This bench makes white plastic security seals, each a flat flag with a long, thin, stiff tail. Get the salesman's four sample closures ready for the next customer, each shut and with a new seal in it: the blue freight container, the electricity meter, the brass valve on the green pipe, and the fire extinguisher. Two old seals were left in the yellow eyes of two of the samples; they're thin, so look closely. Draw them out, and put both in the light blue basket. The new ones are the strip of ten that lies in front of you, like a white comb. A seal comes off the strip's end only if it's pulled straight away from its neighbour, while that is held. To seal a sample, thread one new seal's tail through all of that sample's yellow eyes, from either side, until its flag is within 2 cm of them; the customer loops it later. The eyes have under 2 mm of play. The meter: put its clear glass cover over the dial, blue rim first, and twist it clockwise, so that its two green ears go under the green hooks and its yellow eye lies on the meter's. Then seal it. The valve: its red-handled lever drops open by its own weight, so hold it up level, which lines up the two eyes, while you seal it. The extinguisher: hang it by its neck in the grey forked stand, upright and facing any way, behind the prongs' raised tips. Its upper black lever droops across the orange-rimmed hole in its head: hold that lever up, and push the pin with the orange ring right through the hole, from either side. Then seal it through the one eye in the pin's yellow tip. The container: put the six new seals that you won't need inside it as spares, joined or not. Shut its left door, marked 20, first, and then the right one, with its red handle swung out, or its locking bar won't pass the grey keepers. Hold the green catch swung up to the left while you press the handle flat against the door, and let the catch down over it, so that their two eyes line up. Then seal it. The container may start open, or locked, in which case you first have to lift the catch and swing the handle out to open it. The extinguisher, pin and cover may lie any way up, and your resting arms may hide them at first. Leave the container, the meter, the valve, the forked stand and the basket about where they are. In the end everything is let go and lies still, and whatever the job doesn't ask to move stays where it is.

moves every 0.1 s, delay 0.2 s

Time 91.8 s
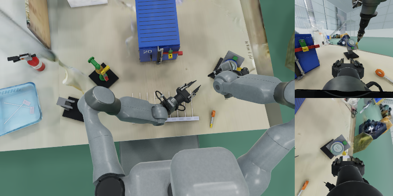C578 R619838353548579538578442524037e623704291 L567855343573527563565500424032e449770301

R501504502
hold
hold
hold
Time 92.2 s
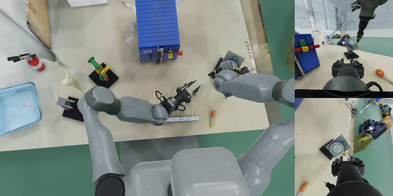C578 R620839354548579538578442524037e622704292 L567855343573527563565500424032e449770301

hold
R500500500499500500514
R500500500500500500509
R500500500500500500506
hold
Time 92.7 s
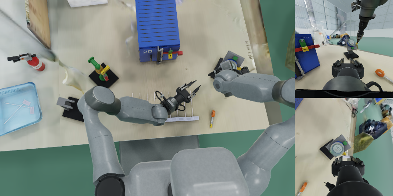C578 R620840354548580538578442524045e622704292 L567855343573527563565500424032e449770301

hold
hold
R494490496 L487501493498503504500
R488481491 L474503486496506507500
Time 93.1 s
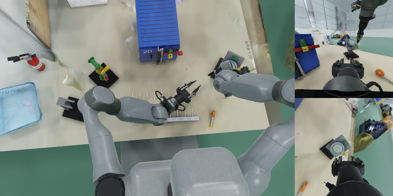C578 R620840354548580537578442524045e622703292 L567855343573527563565500424032e447768301

R482476491 L466502484496507509500
R487483495 L478501487497505506500
R484491494500496502500 L479500487497504506500
R479496490499494504500 L473503483496506508500
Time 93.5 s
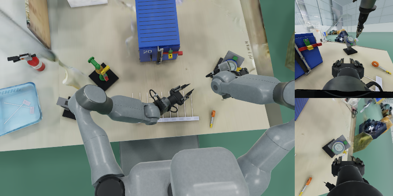C578 R615833350548580537578442524045e622700290 L557856338574538555559503419032e440760301

R474497487499493505500 L466503483496507509500
R483497492499495503500e497492495 L477501489498504506500e492476499
R480502492499494504500e498494497 L478501488498504506500e494476498
R476505491499492505500 L474502483496507508500
